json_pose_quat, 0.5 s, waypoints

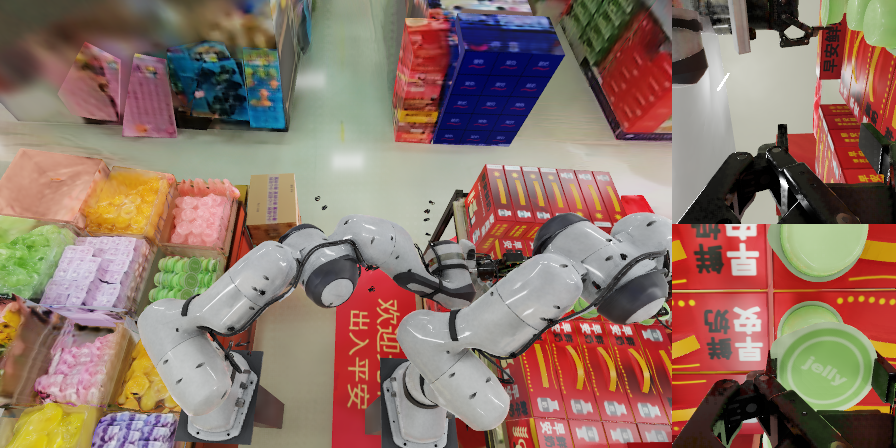R 257 -908 266, 0 0 -100, 100 0 0, 68. L 331 -590 330, 15 -99 -1, 0 1 -100, 59. Camera -142 -35 1321, 51 1 -86, 4 -100 1
{"right": {"position": [0.257, -0.908, 0.266], "rotation": [0.002, -0.707, -0.707, 0.001], "gripper": 0.068}, "left": {"position": [0.331, -0.590, 0.330], "rotation": [0.052, -0.052, 0.708, -0.703], "gripper": 0.059}}

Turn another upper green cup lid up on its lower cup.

{"right": {"position": [0.256, -0.910, 0.246], "rotation": [0.001, -0.707, -0.707, 0.002], "gripper": 0.053}, "left": {"rotation": [0.051, -0.052, 0.708, -0.703]}}
